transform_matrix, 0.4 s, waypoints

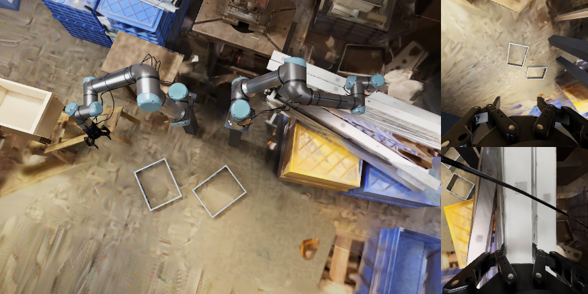R 322 -882 922, 0 -1 -100, 99 -12 0, 63. L -431 538 967, -36 -47 -81, 79 -61 0, 88. Camera -596 -256 3012, 17 5 -98, 29 -96 0
right matrix: 0.121 0.993 0.002 0.322 0.993 -0.121 -0.008 -0.882 -0.008 0.003 -1.000 0.922; gripper: 0.063
left matrix: 0.494 0.792 -0.358 -0.431 0.640 -0.610 -0.467 0.538 -0.589 0.002 -0.808 0.967; gripper: 0.088

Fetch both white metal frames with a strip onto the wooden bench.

right matrix: 0.120 0.993 0.002 0.322 0.993 -0.120 -0.005 -0.882 -0.005 0.003 -1.000 0.905; gripper: 0.022
left matrix: 0.493 0.793 -0.358 -0.431 0.640 -0.610 -0.468 0.538 -0.589 0.002 -0.808 0.967
